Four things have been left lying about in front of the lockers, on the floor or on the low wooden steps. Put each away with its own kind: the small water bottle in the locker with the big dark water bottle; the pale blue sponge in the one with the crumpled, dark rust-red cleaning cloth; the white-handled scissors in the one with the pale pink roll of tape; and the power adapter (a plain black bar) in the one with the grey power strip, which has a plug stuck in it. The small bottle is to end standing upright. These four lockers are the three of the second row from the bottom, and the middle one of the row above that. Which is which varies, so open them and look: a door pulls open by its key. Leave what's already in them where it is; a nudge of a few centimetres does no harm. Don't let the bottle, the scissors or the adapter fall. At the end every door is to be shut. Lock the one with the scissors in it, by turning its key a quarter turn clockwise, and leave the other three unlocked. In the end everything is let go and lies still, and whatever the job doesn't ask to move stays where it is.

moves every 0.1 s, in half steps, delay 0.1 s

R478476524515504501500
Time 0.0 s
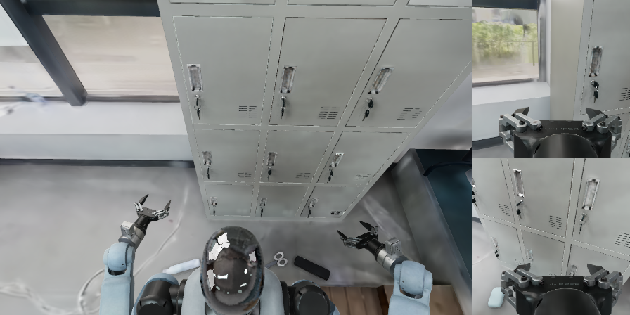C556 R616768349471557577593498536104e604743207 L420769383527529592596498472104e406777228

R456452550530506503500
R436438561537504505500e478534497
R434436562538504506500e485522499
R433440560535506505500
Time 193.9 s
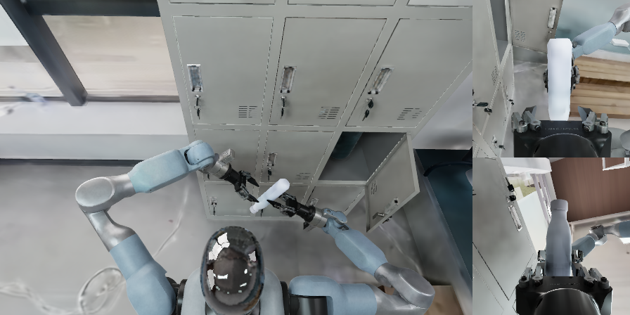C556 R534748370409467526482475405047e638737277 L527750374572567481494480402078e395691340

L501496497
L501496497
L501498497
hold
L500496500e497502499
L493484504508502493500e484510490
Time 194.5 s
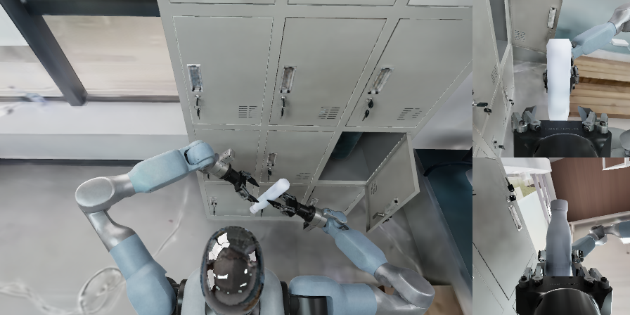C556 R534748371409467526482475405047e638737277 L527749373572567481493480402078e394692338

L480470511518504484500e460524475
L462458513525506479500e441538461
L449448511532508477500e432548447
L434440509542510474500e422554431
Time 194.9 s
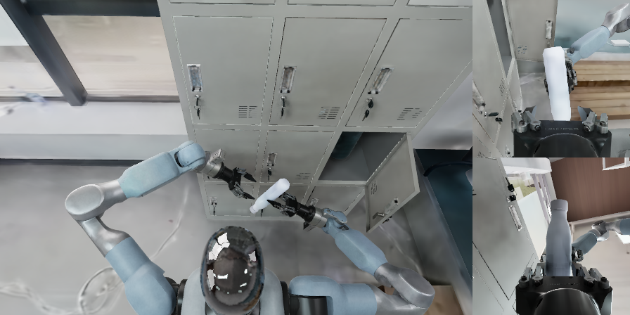C556 R534748371409467526482475405047e638737277 L521740376580559489487500401078e385697331

L415442505551510477500e418560411
L397450500558510483500e421560394
L383460490563510492500e426558379
L367478487566506503500e435556361
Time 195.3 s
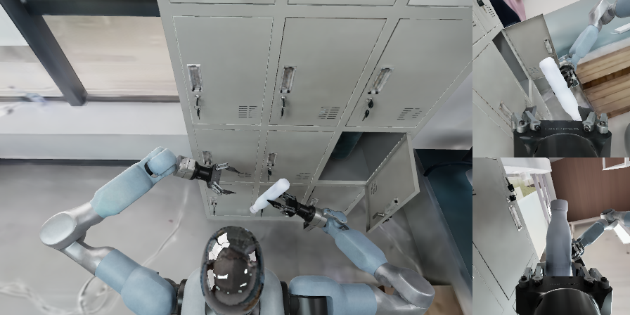C556 R534748371409467526482475405047e638737277 L500730376586551505481542411078e370708310

L358496479568504515500e449548351
L352516473566502529500e463538344
L347532470562500541500e480528342
L342540468555500551500e494518348
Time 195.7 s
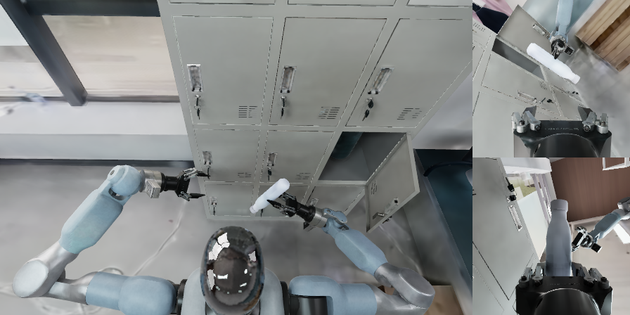C556 R534748371409467526482475405047e638737277 L469733371575559530466574442078e361716280

L339542467547496560500e507510355
L341542466536494564500e519496365
L353538462527494563500e526490380
L364528465519492559500e529488398
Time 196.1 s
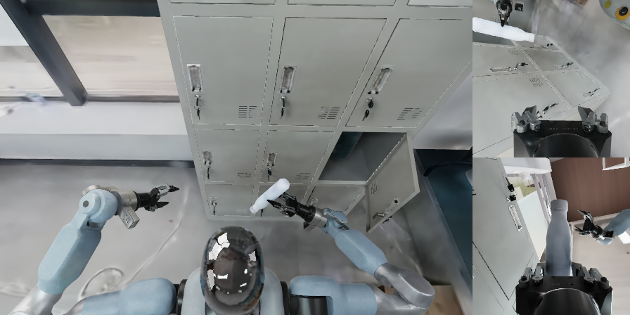C556 R534748371409467526482475405047e638737277 L436742364544574551435565461078e363717254

L387520464512494549500e527488417
L415510471508496537500e522490440
L448506483503496522500e515494463
L480502492501498508500e506496485
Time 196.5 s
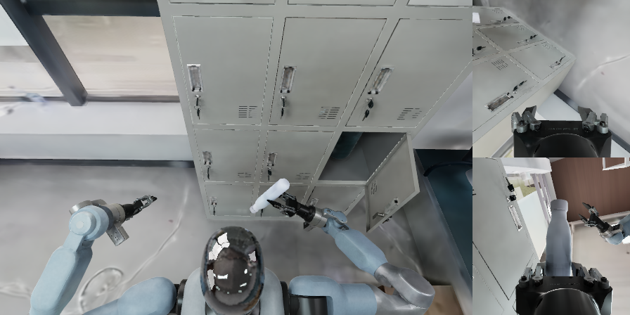C556 R534748371409467526482475405047e638737277 L419745359521580557420548463078e367716241

L493502498
L496500499
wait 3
R503496508497502503490e500504500
R503484528487506513490e496520499
